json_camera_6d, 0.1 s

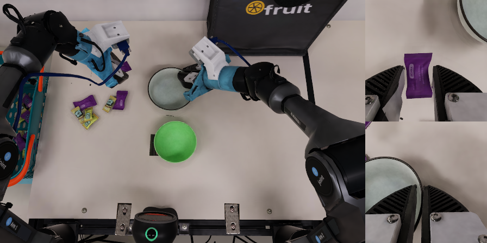R 6 -132 709, -64 -20 74, 63 -68 37, 7. L -172 -142 695, 32 11 94, 48 84 -26, 33. Camera 847, -1 -27 -96
{"right": {"position": [0.006, -0.132, 0.709], "rotation": [-0.431, -0.703, -0.565, 0.632, -0.683, 0.367], "gripper": 0.007}, "left": {"position": [-0.172, -0.142, 0.695], "rotation": [0.818, -0.532, -0.219, 0.477, 0.840, -0.259], "gripper": 0.033}}

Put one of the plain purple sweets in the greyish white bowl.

{"right": {"position": [0.006, -0.132, 0.709], "rotation": [-0.431, -0.703, -0.565, 0.632, -0.683, 0.367], "gripper": 0.000}, "left": {"position": [-0.101, -0.123, 0.642], "rotation": [0.812, -0.440, -0.384, 0.350, 0.893, -0.284], "gripper": 0.000}}
